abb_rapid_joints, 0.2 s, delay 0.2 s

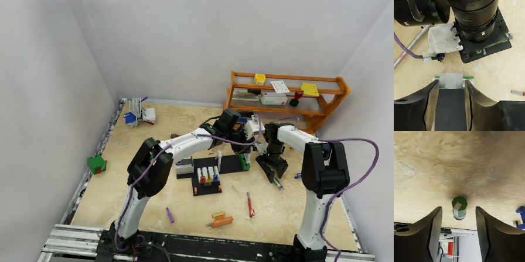R joints 12 123 88 -69 4 -20, 309 -276 25, -22 -11 -97, 50 -87 -2, 46. L joints -43 124 100 -11 31 20, 381 -138 144, 18 -85 -50, -98 -21 0, 34. Camera -83 53 819, 62 4 -79, 8 -100 2
T_ROB_R: MoveAbsJ [12.4,123.3,88.2,-68.6,4.4,-20.4], vmax, fine, tool0;
T_ROB_R: g_MoveTo 45.7;
T_ROB_L: MoveAbsJ [-43.2,123.7,100.1,-11.5,30.8,19.8], vmax, fine, tool0;
T_ROB_L: g_MoveTo 34.3;

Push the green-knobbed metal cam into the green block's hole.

T_ROB_R: MoveAbsJ [12.5,123.4,86.3,-66.8,5.3,-20.2], vmax, fine, tool0;
T_ROB_R: g_MoveTo 45.3;
T_ROB_L: g_MoveTo 16.2;
